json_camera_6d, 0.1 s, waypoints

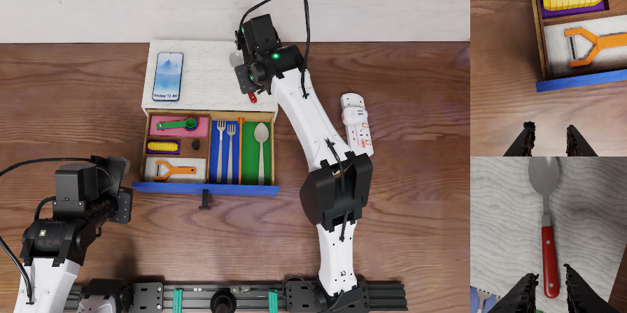R 43 -202 809, -15 -15 98, 94 -33 9, 19. L -254 83 725, 9 -17 98, 98 17 -6, 21. Camera 866, 1 -32 -95
{"right": {"position": [0.043, -0.202, 0.809], "rotation": [-0.310, -0.931, -0.192, 0.939, -0.331, 0.091], "gripper": 0.019}, "left": {"position": [-0.254, 0.083, 0.725], "rotation": [0.156, -0.971, -0.183, 0.984, 0.169, -0.059], "gripper": 0.021}}

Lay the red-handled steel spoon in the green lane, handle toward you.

{"right": {"position": [0.036, -0.208, 0.812], "rotation": [-0.309, -0.929, -0.206, 0.934, -0.337, 0.117], "gripper": 0.019}, "left": {"position": [-0.254, 0.084, 0.725], "rotation": [0.158, -0.970, -0.186, 0.984, 0.170, -0.052], "gripper": 0.022}}
